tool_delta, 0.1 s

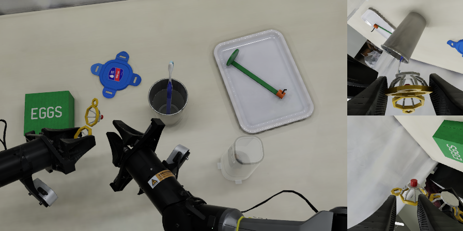R -107 709 198, -58 29 76, -53 58 -62, 22. L -181 731 190, 74 47 48, -67 56 49, 43. Camera 914, 0 95 31, 100 0 0

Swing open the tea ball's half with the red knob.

R500500500500500500501 L532519504510514536493
